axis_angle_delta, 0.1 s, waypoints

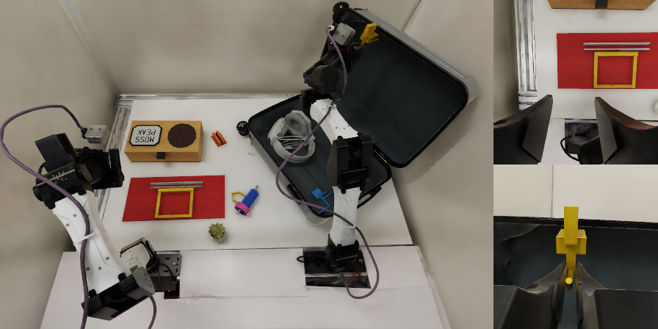R 540 -365 440, 48 -78 40, -86 -50 5, 10. L 191 369 278, 67 3 -74, 3 -100 -1, 51. Camera -180 5 950, 52 -2 -86, -2 -100 2

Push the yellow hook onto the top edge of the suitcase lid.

right position: -0.2 -0.2 2.0; rotation: 0.15 -0.99 -0.02 1.8; gripper: 0.0
left position: 0.0 -0.1 0.0; rotation: -0.13 -0.60 0.79 0.5; gripper: 5.2
